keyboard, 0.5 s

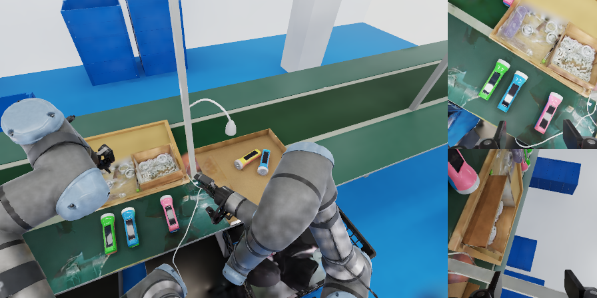R -88 765 565, -74 16 65, -26 -96 -6, 67. L -335 520 390, -14 93 34, 60 -19 78, 60. Camera 962, 1 72 70, 100 -1 0

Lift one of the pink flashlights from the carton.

R> d70 f48 w91 k3 e7 l24 x1
